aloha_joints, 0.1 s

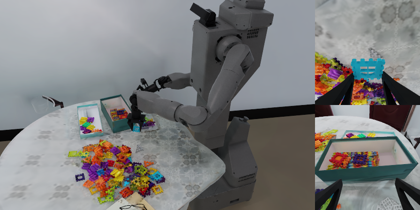R joints 30 -3 -2 125 -4 -27 -1, 449 -246 141, 93 -2 -37, -2 -100 0, 89. L joints 60 33 -83 -94 -30 32 85, 547 56 117, 6 11 -99, -86 50 0, 47. Camera 942 1492 1309, -29 -77 -56, -94 35 0
[1.041, 0.584, -1.445, -1.647, -0.527, 0.558, 1.487, 0.52, 0.523, -0.052, -0.037, 2.177, -0.069, -0.466, -0.012, 0.99]

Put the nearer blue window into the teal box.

[1.049, 0.514, -1.431, -1.601, -0.519, 0.621, 1.510, 0.40, 0.523, -0.052, -0.037, 2.177, -0.069, -0.466, -0.012, 0.99]
